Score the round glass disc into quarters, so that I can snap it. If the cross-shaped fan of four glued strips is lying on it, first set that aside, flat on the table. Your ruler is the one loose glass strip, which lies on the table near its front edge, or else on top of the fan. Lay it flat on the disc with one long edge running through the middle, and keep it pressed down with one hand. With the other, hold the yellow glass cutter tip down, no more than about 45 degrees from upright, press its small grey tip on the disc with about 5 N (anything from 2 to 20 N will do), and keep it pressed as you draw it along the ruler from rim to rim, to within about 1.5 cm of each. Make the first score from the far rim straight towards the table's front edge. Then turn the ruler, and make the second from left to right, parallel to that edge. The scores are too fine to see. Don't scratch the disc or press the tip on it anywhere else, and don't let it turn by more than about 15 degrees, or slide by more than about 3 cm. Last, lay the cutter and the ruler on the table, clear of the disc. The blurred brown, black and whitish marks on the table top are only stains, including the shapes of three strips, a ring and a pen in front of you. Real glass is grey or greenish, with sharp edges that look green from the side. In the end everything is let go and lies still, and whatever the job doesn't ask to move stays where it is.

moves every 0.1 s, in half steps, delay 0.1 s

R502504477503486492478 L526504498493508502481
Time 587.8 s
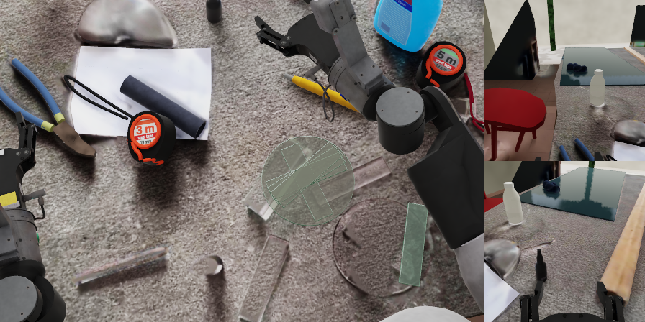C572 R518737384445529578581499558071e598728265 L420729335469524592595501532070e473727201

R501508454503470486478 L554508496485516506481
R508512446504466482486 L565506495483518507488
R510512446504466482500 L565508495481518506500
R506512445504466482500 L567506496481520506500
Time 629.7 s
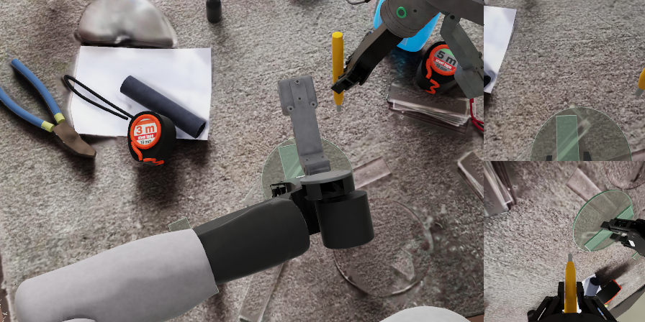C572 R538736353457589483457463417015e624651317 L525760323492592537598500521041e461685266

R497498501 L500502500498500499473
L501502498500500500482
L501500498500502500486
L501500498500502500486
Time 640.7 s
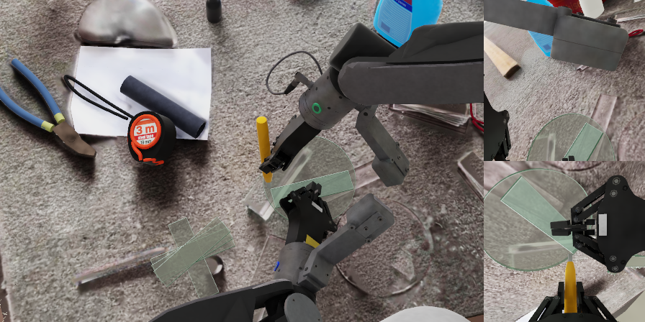C572 R513750328456588483458463417015e611654324 L531759322520554581576544452000e446700244

R500506500 L498508495
R502506501 L499508496
R502506501 L499508496
R502506501 L498508495
R502506501 L498508495
R502506501 L499508496
R502506501 L499508496
R502506501 L498508495
R502506501 L498508495
R502506501 L499508496
R504506499 L499508496
R509504499 L499508496
R515504501 L498508495
R518504502 L498508495
R518504502 L499508496
R518504504 L499508496
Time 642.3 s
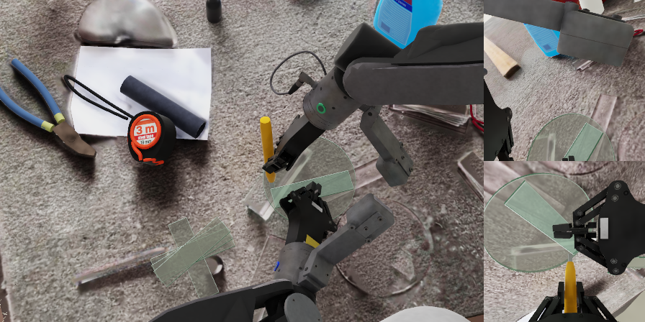C572 R514750328455588483458463417015e612654323 L531759322520554581576544452000e446700244

R518504504 L499508496
R520504505 L498508495
R520504505 L498508495
R520504505 L499508496
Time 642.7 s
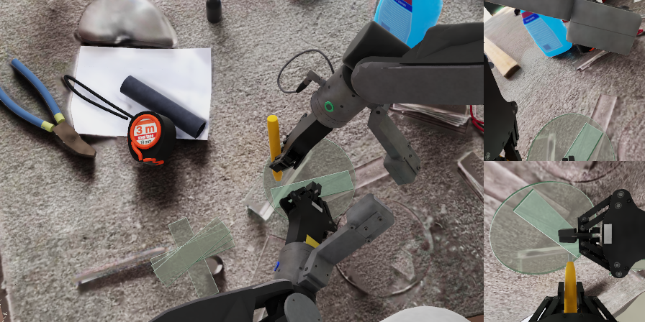C572 R517750328455588483458463417015e614654322 L531759322520554581576544452000e446700244

R518504504 L499508496
R518504504 L498508495
R518504504 L498508495
R518504504 L499508496
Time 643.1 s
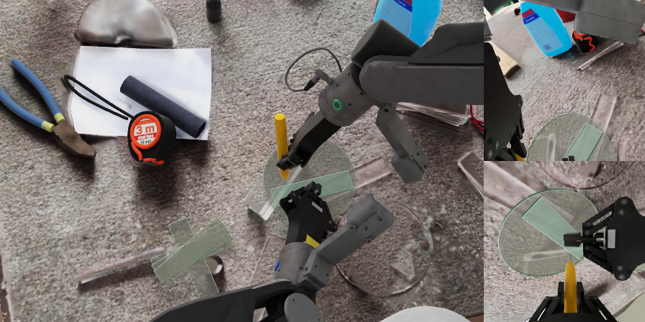C572 R519750329455588483458463417015e616654321 L531759322520554581576544452000e446700244

R520504505 L499508496
R520504505 L498508495
R518504504 L498508495
R518504504 L499508496
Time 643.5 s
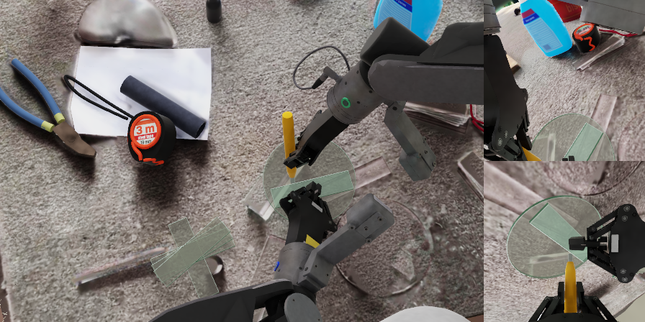C572 R522750330455588483458463417015e618654320 L531759322520554581576544452000e446700244

R520504505 L499508496
R520504505 L498508495
R518504504 L498508495
R518504504 L499508496
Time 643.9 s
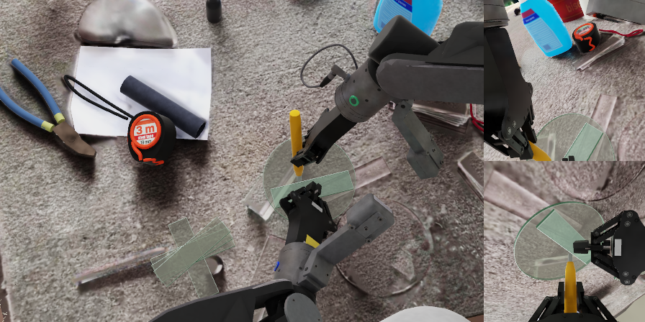C572 R524750330455588483458463417015e620654319 L532759322520554581576544452000e446700244

R520504505 L499508496
R520504505 L498508495
R518504504 L498508495
R518504504 L499508496
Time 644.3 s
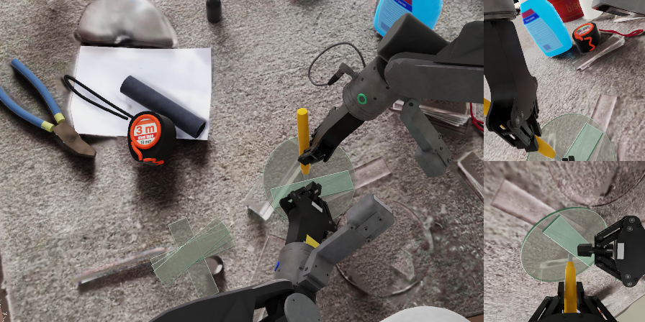C572 R527750331455588483458463417015e622654318 L532759322520554581576544452000e446700244

R518504504 L499508496
R520504505 L498508495
R520504505 L498508495
R520504505 L499508496
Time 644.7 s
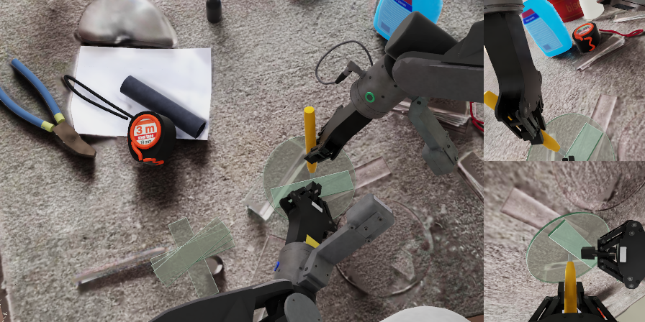C572 R530750331455588483458463417015e624654317 L532759322520554581576544452000e446700244

R518504504 L499508496
R518504504 L498508495
R518504504 L498508495
R520504505 L499508496
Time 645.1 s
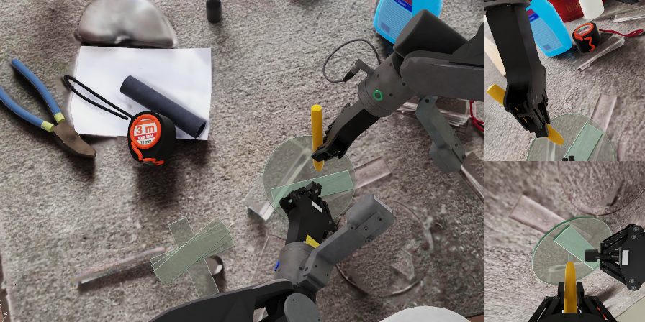C572 R532750332455588483458463417015e625654316 L532759322520554581576544452000e446700244

R520504505 L499508496
R520504505 L498508495
R518504504 L498508495
R518504504 L499508496
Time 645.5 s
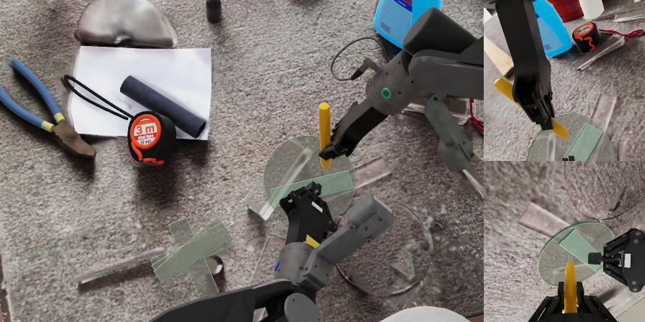C572 R535750333455588483458463417015e627654315 L532759322520554581576544452000e446700244

R518504504 L499508496
R520504505 L498508495
R520504505 L498508495
R520504505 L499508496
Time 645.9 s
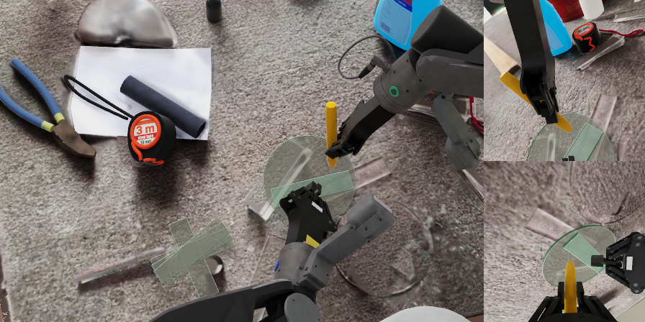C572 R537750333455588483458463417015e629654314 L532759322520554581576544452000e446700244

R518504504 L499508496
R518504504 L498508495
R520504505 L498508495
R520504505 L499508496
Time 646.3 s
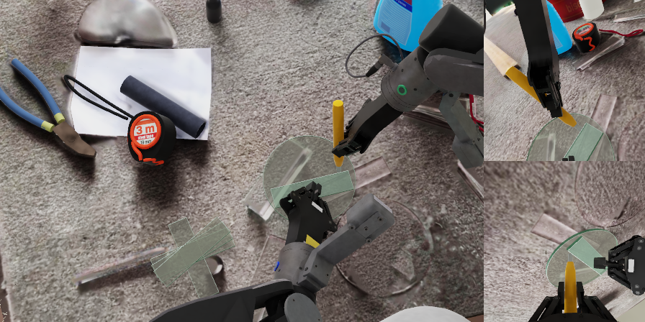C572 R540750334455588483458463417015e630654312 L532759322520554581576544452000e446700244

R520504505 L498508495
R520504505 L498508495
R514504503 L498508495
R509504503 L498508495
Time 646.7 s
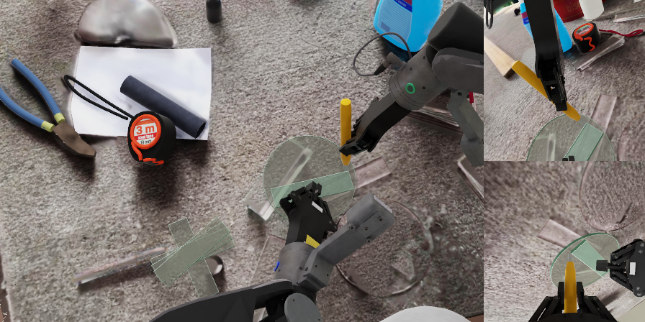C572 R542750334455588483458463417015e632654311 L532759322520554581576544452000e446700244

R506504502 L498508495
R506504502 L498508495
R506504502 L498508495
R506504502 L498508495
R506504502 L498508495
R506504502 L498508495
R506504502 L498508495
R506504502 L498508495
R504504501 L498508495
R504504501 L498508495
R504504501 L498508495
R504502501 L498508495
R504502501 L498508495
R504502501 L498508495
R504504501 L498508495
R504504501 L498508495
R503492503 L498508495
R503482503 L498508495
R488466511 L498486495
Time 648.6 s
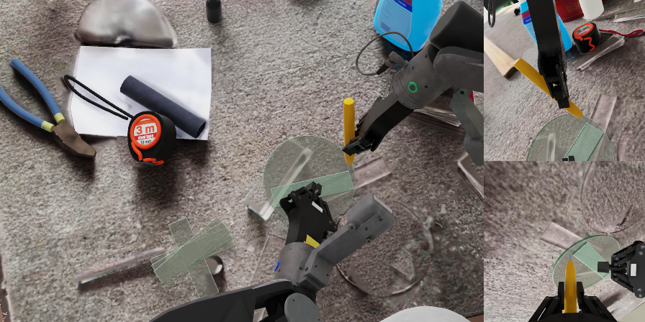C572 R544750335457589483457463417015e632654311 L532759322520554581576544452000e446700245

R471452515 L498464495
R474464514 L499466502
R483482507 L502478507
R489490500 L499492504
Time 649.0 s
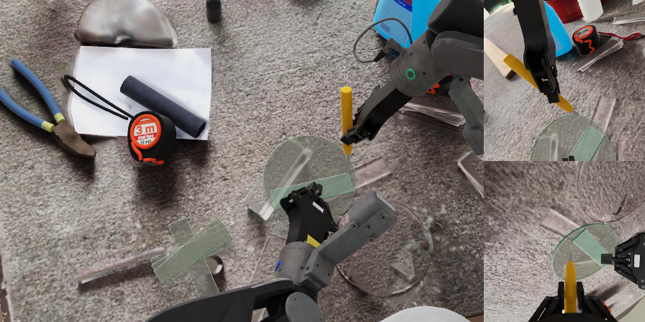C572 R542745337457589483457464417015e632653311 L531755321520556580575544451000e445699245

R490492499 L499492502
R490492499 L499494502
R490492499 L499494504
R490492499 L499494504
R490492499 L499494504
R492492499 L499494504
R494494500 L499494504
R496498499 L501494503
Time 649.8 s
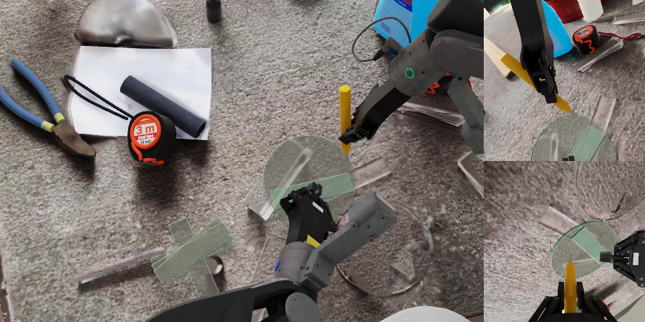C572 R541744337457589483457463417015e631653311 L531755321520556580575544451000e445699245

L501496503
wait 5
R506502489490508492490 L502498501500500500540
R512504479480518485490 L500498500500500500540
R515506476477520479490 L500500500500500500533
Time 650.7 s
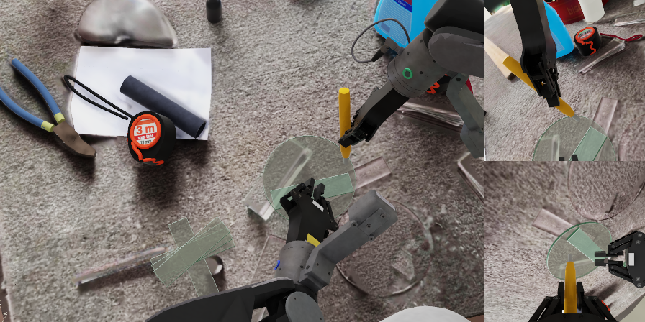C572 R541744335459589480452460421015e631653312 L531754321520556581575544451018e445699245

R516508474477520479490 L500500500500500500513
R517508474477520481490
R519508475477522481490
R521508477479522480490e479480512
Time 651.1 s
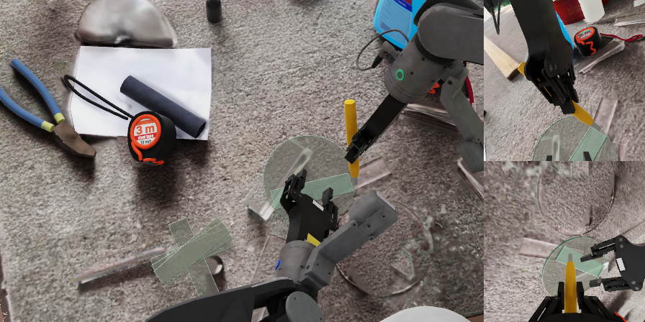C572 R544745328467590470435455438015e627651314 L531754321520555581575544451041e445699245

R521508476477520479490e478480514
R521508477477520479490
R521510476477520479490
R524510474479520480490 L501500498489510502500
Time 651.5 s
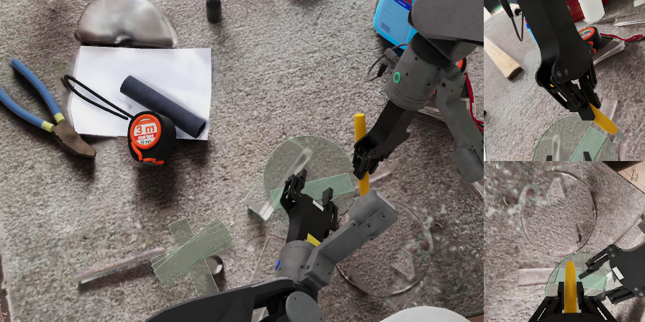C572 R548746322474587459421456458015e624648317 L531754321520555581575544451041e444698245

R526510475479520480490e494506504 L501500498477520505500
R526510473477522479490e499514502 L494490506477522507500
R524512468474522483490 L491490507478522507500
R528514469477522481490 L494492506478522507500
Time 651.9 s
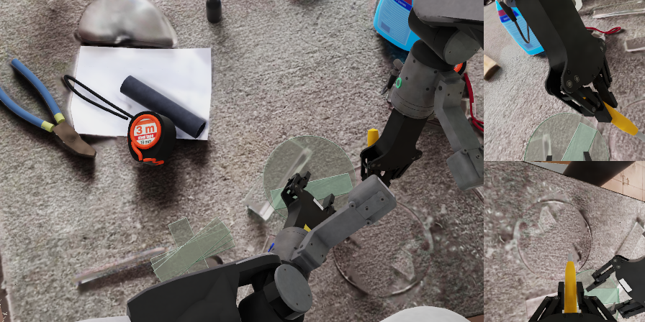C572 R552748316478583448410462478015e621648318 L532755320529568567566536434041e441691248

R528514469477522479490 L491494507477522507500
R528512469477522479490e504518499 L493494508477522507500
R528512469477520479490e514526496 L493494508478522509500
R525512464476522483490 L495498507478524509500
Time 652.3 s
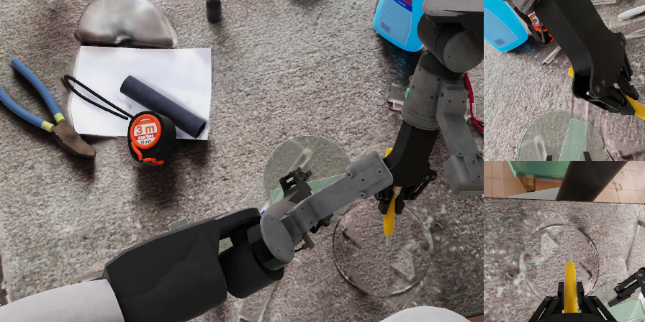C572 R557750309481576438404474498015e620649319 L532755319536580547552525418041e440679254

R528512463477524481490 L495502507477524507500
R530512462476524479490 L493504508476522509500
R532512462475522481490e524532487 L493504508478522509500
R529516466479518482490e529540485 L493504508478522509500e535464533
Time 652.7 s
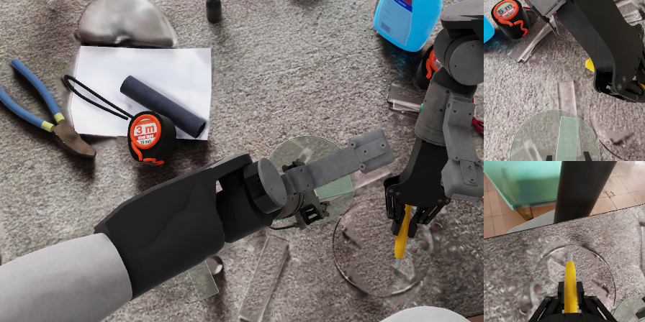C572 R561751301479567428402488517015e621652318 L532756319538589525536510407041e443668261

R521520469481518487490 L493504508480520508500
R515516480488512492490 L495502507488512504500
R511518491496506494490 L496508505495504502500
R505520498e511528491 L497514501
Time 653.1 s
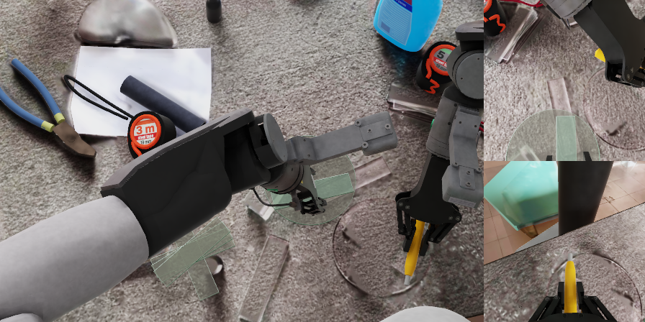C572 R565754296477561424404498527015e624657317 L532756320537592509524500403041e449663266

R505522498e511532491 L500514500
R503520497496504499490 L501514498
R505518498 L499514497
R503516499 L499514497e498520495
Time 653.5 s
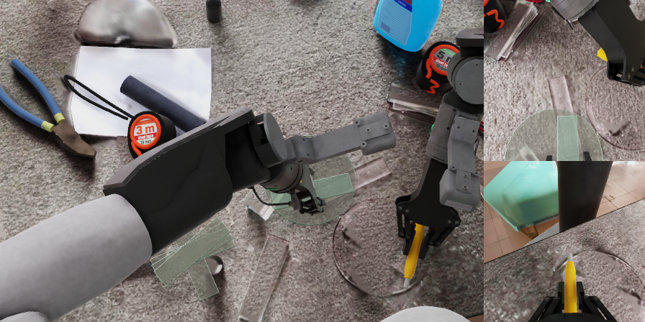C572 R565758295477560423404500528015e625661316 L532758320537593509524500403041e450664266

R503516499 L498512499e498522495
R503512499e504514495 L501508498
R502506501e506512494 L498504499
hold
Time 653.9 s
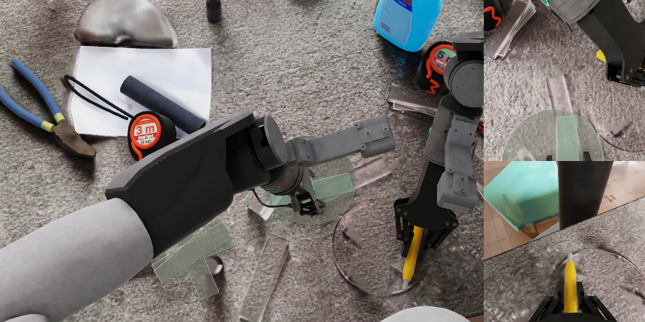C572 R565760295478560423404500528015e624663316 L532760320537593509524500403041e450667266

R504502501
R504502501
R504502501
R504502501
R504502501
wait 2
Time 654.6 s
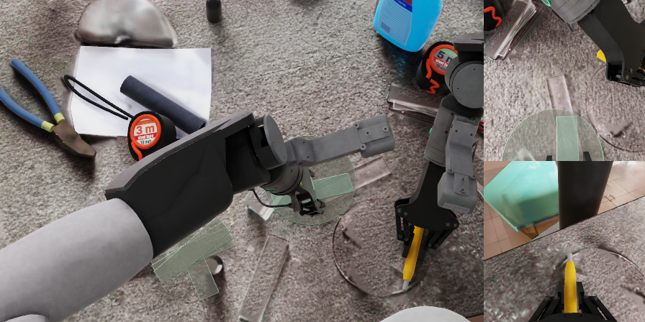C572 R565760295477560423404500528015e625663316 L532760320537592509524500403041e450667266

hold
hold
R500500500500502500522 L498502499500500500474
R500500500500502500522 L498502499500500500473
R500500500500500500518 L501500498500500500483
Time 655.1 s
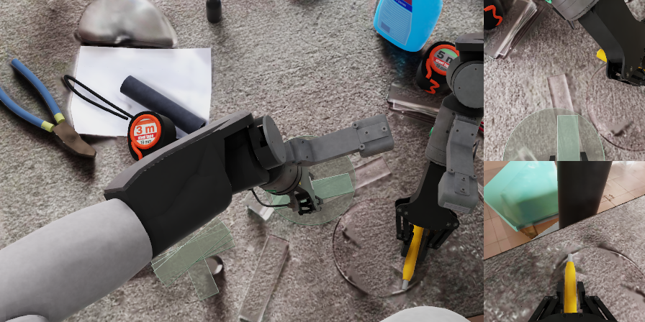C572 R566760295477560423404500529024e625663316 L531760320537593509524500403031e450667266

R501500498500500500505 L503500499500500500486
L503500499500500500486
L503500499500502500486
hold
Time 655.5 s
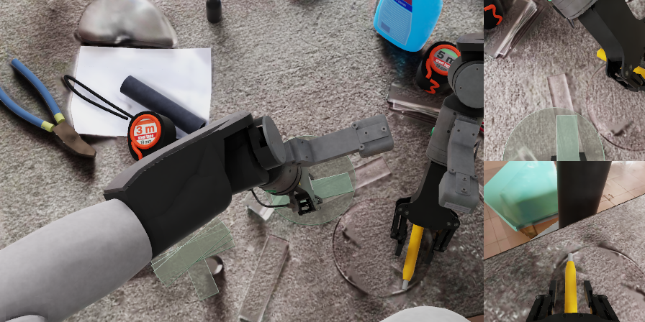C572 R566760295476560424404500529036e626663316 L531760320537593509524500403029e450667266

hold
hold
R501482504
R502466507
R500450513 L501484492
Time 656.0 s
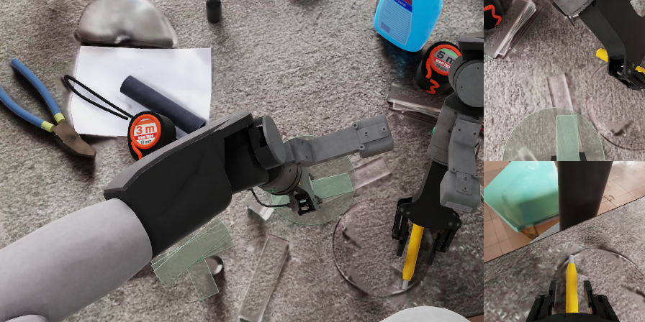C572 R566758295477560423404500529036e627662315 L531760320537593509524500403029e449667266

R501442515 L499468485
R500436517 L493468464
R499434516 L489476445
R498448512 L493486447e462512470
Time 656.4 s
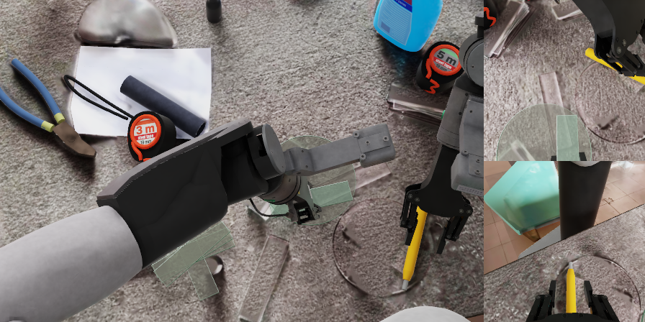C572 R567747297477559423404501529036e631658312 L530757314536593509524500403029e446665263

R499476508 L493488447e464516469
R500492506 L492492438
L491494429
L496494456
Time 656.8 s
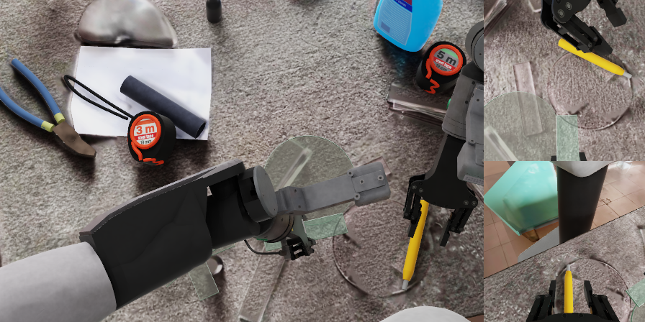C572 R567742299476560423405500530036e632655311 L527756302536593509523500403029e439667257

L496498463
L492500461
L494502456
L495500465
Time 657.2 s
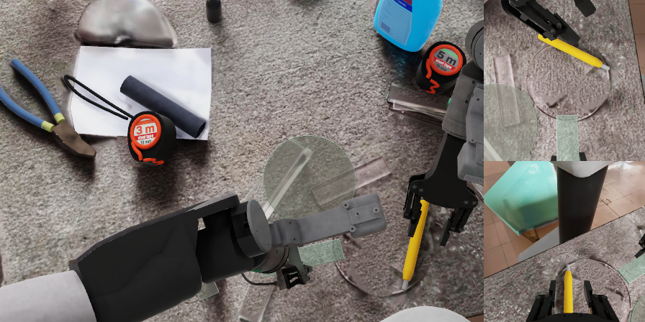C572 R567742299476560423404500529036e632655311 L526756293536593509523500403029e434668252

L498498476
L498504487e495494496
L501510492e499494502
L498510495
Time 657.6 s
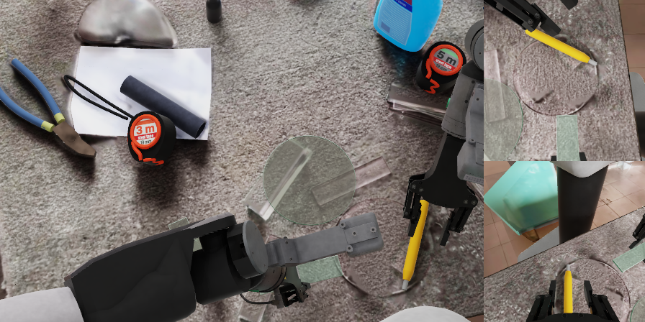C572 R567742299477560423404500529036e632655311 L525758288536593508524499403029e432669250

L501508496
L501508496
L501510496
L501506498
